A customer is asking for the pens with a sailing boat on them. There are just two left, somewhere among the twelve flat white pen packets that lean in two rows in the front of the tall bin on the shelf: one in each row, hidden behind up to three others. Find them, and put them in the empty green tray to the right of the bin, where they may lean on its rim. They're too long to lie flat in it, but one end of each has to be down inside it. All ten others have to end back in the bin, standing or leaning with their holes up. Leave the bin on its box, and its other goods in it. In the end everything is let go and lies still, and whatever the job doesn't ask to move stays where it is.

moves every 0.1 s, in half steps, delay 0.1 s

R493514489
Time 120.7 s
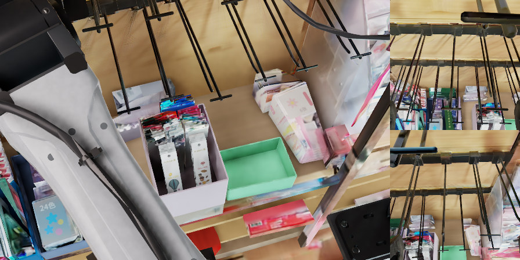C562 R546601373481553582597496525098 L456601347475553581595499531098

R486530479499500502500
R471562464495500503500
R463576457494504505500
R453600456490506499500
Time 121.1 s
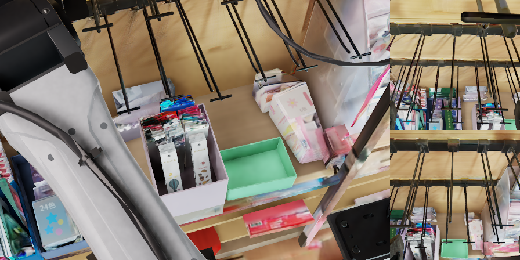C562 R542610368478557579595495530098 L456601347475553581595499531098

R449618461489510496500
R454620467490514497500
R457620470492514500500
R462616474497514503488
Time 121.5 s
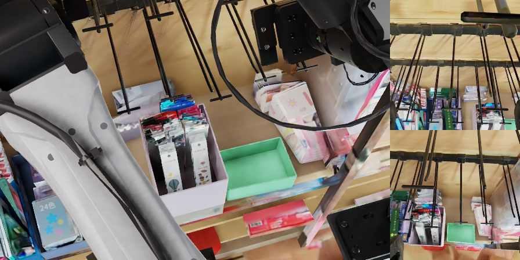C562 R532631360479564574594493533098 L456601347475553581595499531098

R465614477498514506488
R468618480497512503487
R470622482498510501493
R469624484498508499489
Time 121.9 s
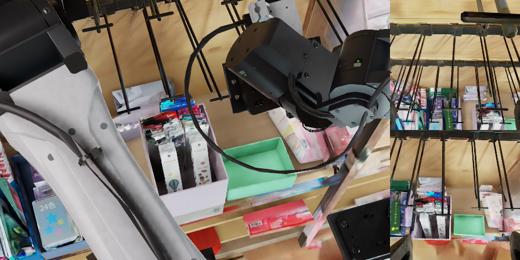C562 R524652356481567572595495531082 L456601347475553581595499531098

R470626482497508497492
R472626481497508497488
R472624481497506497492
R460620481496506501488
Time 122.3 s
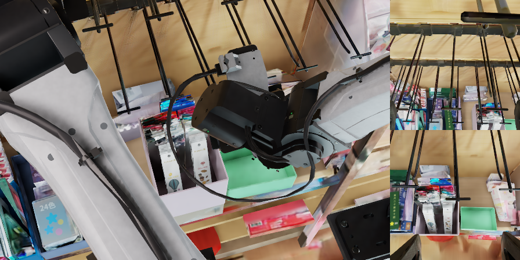C562 R517675353482569570595495530067 L456601347475553581595499531098

R446618484494504505492
R446620486496504505490
R443618489496504505493
R452624492
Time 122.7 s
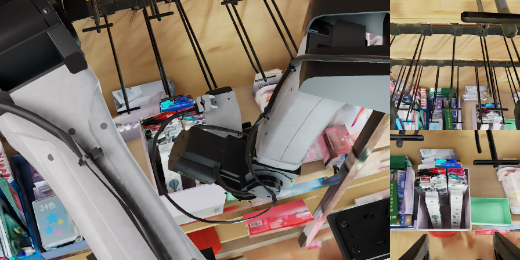C562 R510697350483572568596495529053 L456601347475553581595499531098

R457628497
R464630508
R473632515500502500500
R475626526501500498505
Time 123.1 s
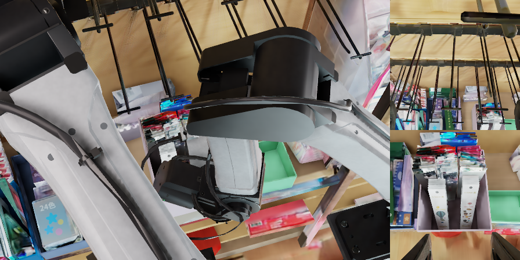C562 R504720350483572567596496528051 L456601347475553581595499531098

R474620532500500500505
R477584535502500501505
R481554528
R484522518
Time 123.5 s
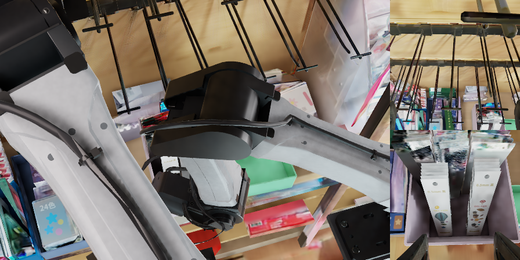C562 R500738354484573567596497527057 L456601347475553581595499531098

R488510511
R496506507
R498506506
R498506506
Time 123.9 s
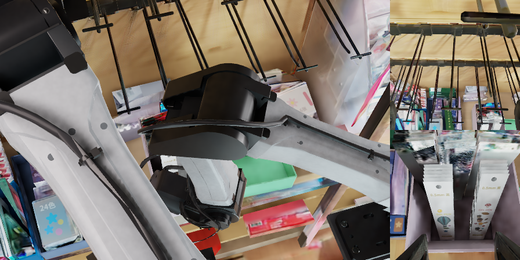C562 R499739355483572567596497528057 L456601347475553581595499531098

R498506506
R498504506
R499502504
hold
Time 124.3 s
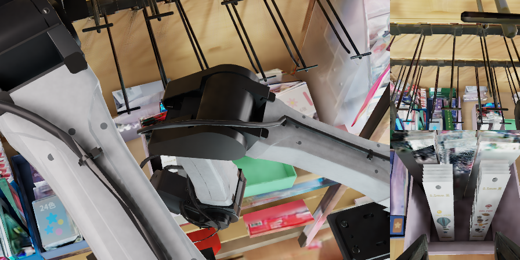C562 R499740355483572567596496528057 L456601347475553581595499531098

hold
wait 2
R491510510
R480522519501502498500
R468532530
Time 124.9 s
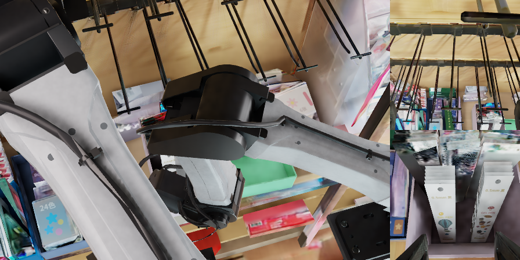C562 R497741356483572568596497528057 L456601347475553581595499531098

R460538534
R472530531
R484522524
R492516520
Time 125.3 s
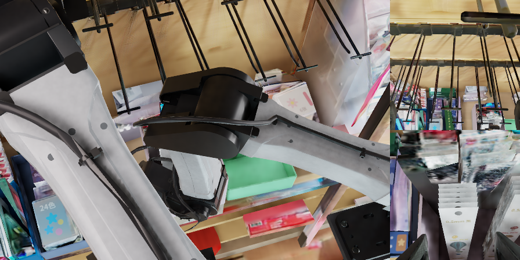C562 R491746362483571569596497526057 L456601347475553581595499531098

R492514520499498498500
R494510513
R499508504
R499504498
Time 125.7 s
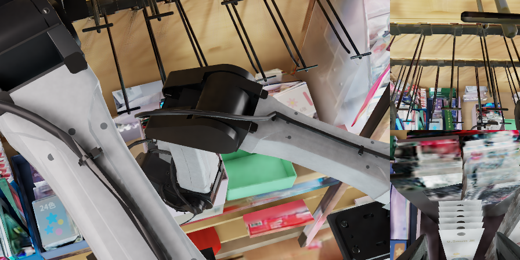C562 R490748366484571569596497526057 L456601347475553581595499531098

R499504496
R499504496
R499504496
R501504496
R501502496
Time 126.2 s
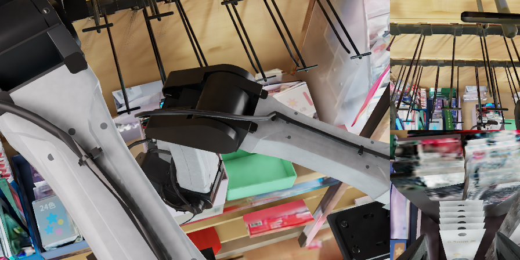C562 R489748366483571568596497527057 L456601347475553581595499531098

hold
hold
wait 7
R500500500500500500494
R500500500500500500494
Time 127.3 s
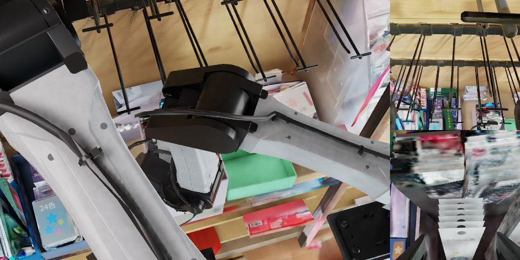C562 R490749366484572568596496527056 L456601347475553581595499531098

R500500500500500500488
R500500500500500500488
R500500500500500500488
R500500500500500500488
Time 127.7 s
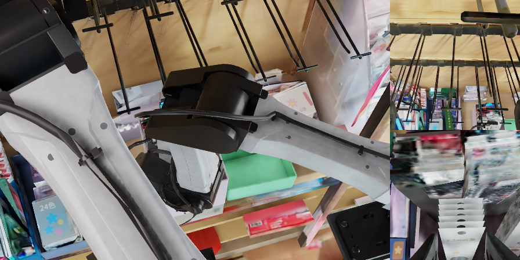C562 R490749366484572568596496527040 L456601347475553581595499531098

R500500500500500500488
R500500500500500500488
R500500500500500500494
R500500500500500500494
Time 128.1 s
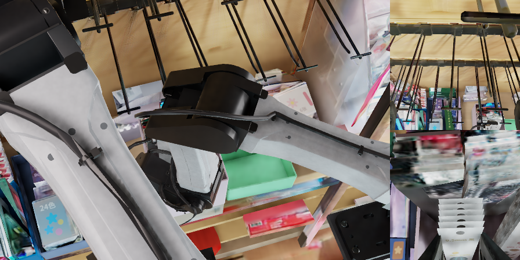C562 R490749366484572568596496527032 L456601347475553581595499531098

R498476501501500502494
R493452502501500502504
R499430502501498504500
R498412506502498507500
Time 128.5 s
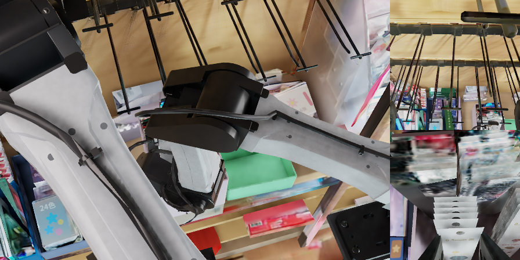C562 R491747365485572568596495527032 L456601347475553581595499531098

R520426517503500509500
R546448527503502509500
R578486526500502500500
R593512518496502493500
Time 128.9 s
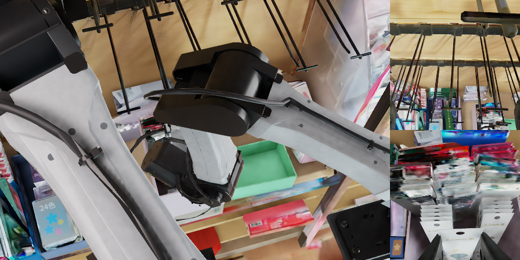C562 R498739367483571569597498526032 L456601347475553581595499531098

R545526518501498496500
R511544518502498499500
R494550513504496501500
R487542515505498504500
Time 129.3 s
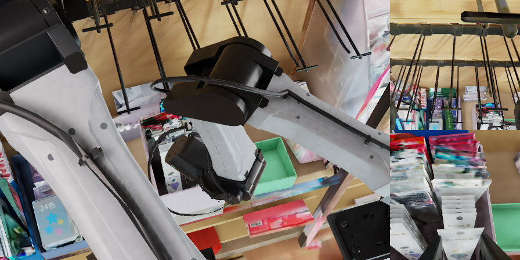C562 R506744369485571569597496525032 L456601347475553581595499531098

R494524513
R501510511502500501500
R502504507500500500514
R503504505500500500514
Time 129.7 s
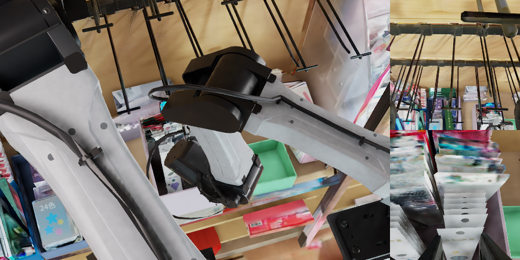C562 R505748371484570570596496526035 L456601347475553581595499531098

R503502505500500500509
R501502504
hold
hold
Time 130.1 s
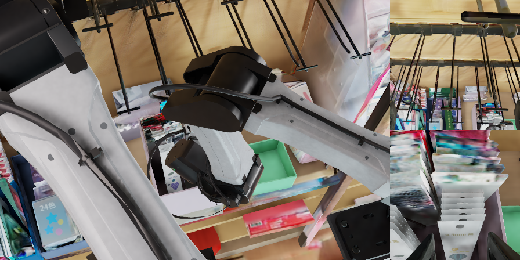C562 R505748371484570570596496526045 L456601347475553581595499531098

R496482486501500504500
R490462472502500507500
R470456462501500509500
R439448460505500512500
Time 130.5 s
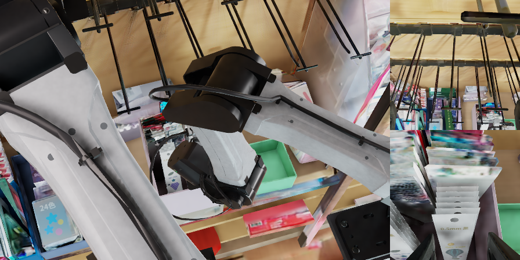C562 R507749368485571569596495527045 L456601347475553581595499531098

R405448463508502515510
R390448462509504517510
R412468473509506513508
R441484482508506509500
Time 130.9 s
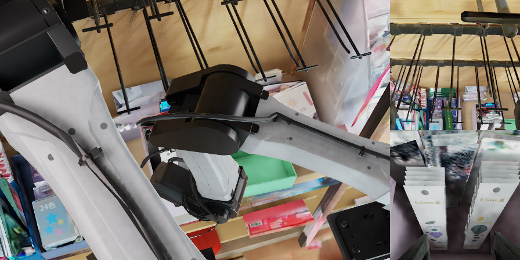C562 R497747360483572568595494531056 L456601347475553581595499531098

R465490512506508508500
R478494531506508506500
R492498525503506503500
R505502516
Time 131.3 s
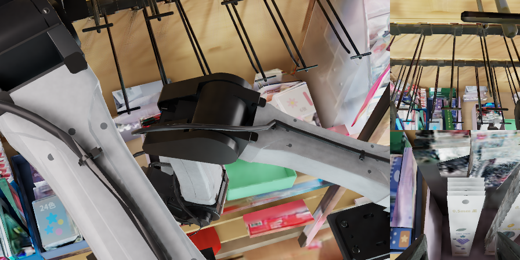C562 R490746360481570569596497529058 L456601347475553581595499531098

R508502507
R504500501
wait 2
R499504510
R496508520
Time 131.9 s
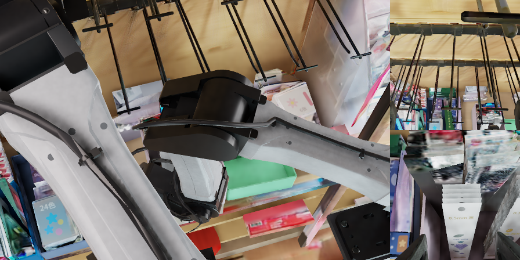C562 R490746362481569570596497528058 L456601347475553581595499531098

R496510528
R497512530
R497510518
R498506506
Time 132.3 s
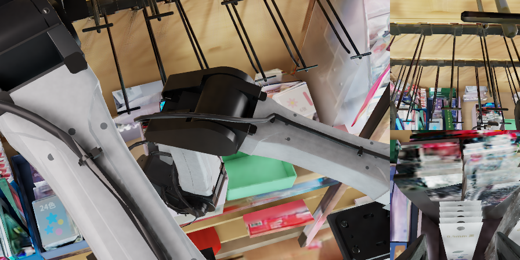C562 R490748366483569571596497527058 L456601347475553581595499531098

R496504499
R497502497
R497502497
hold
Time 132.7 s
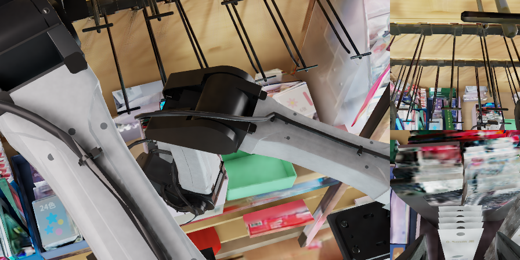C562 R489748367483569571596496527058 L456601347475553581595499531098

hold
R499502498500500500494
R500502500500500500494
R500502500500500500488
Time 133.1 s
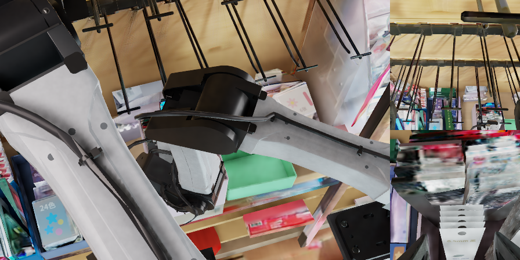C562 R489748367482569570596497527054 L456601347475553581595499531098

R501500498501500498488
R500500500500500500488
R500498500500500500488
R498498499502500501488
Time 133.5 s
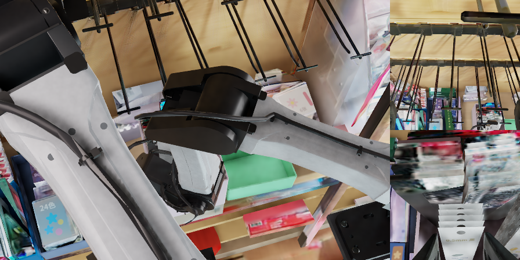C562 R489748367483569570596496527036 L456601347475553581595499531098

R498498499502500501488
R499498502502502501488
R499498502502502501494
R499498502502502501494
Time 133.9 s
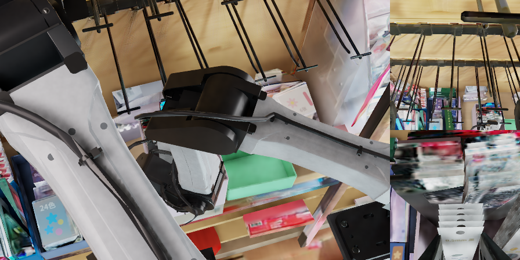C562 R489748367483569570596496527032 L456601347475553581595499531098

R498476501499502502494
R496452501499502502504
R511440504
R513428512500500508500
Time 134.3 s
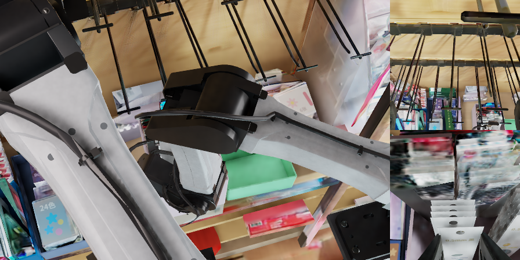C562 R492747366485570570596494527032 L456601347475553581595499531098

R550458513496500505500
R591492517494500498500
R585512516495500494500
R560520510497496495500
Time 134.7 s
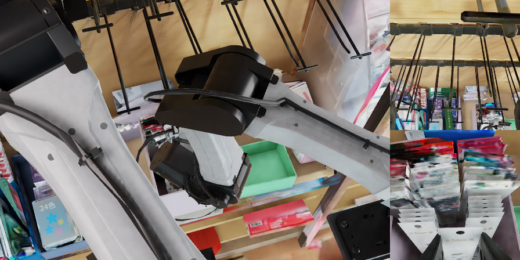C562 R501742369484569570597497525033 L456601347475553581595499531098

R522532505503494497500
R503538505508496500500
R494528505504496499500
R493512502
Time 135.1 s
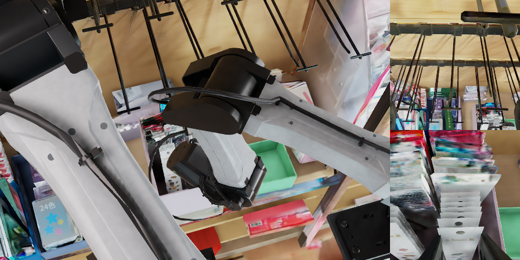C562 R505747370483568572597497525033 L456601347475553581595499531098

R496502499499498498514
R499502498498498499514
R501502498498498499509
hold
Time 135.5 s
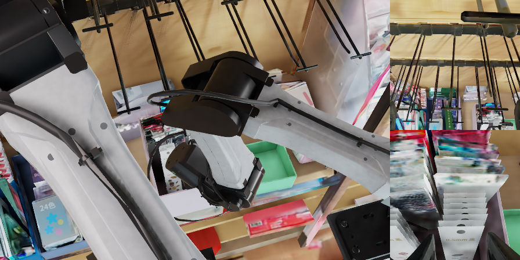C562 R505748371483567572597497526045 L456601347475553581595499531098

R499502496
R499502496
R500484485499500502500
R499466477498502506500
R476458470500502508500
R440450469502502513500
R404448473505502516510
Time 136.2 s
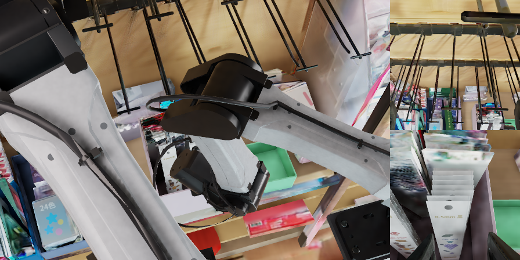C562 R507748366485570570596493527046 L456601347475553581595499531098

R388448476505506518510
R395452489505508518507
R408454501504508520500
R447476517505506512500
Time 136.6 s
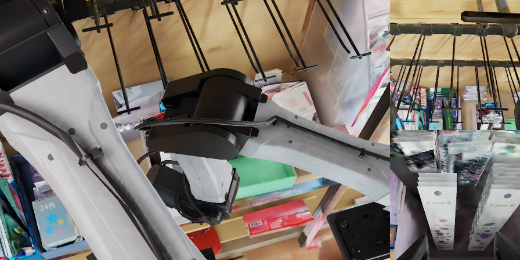C562 R495746360483570569595494529057 L456601347475553581595499531098

R478500525505504506500
R490502520
R501504511
R506502508
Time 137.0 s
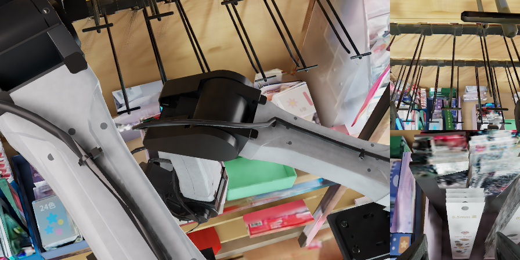C562 R490746362481569570596497528057 L456601347475553581595499531098

R502498507
R501498509
R501496509
R502498507
R501498504
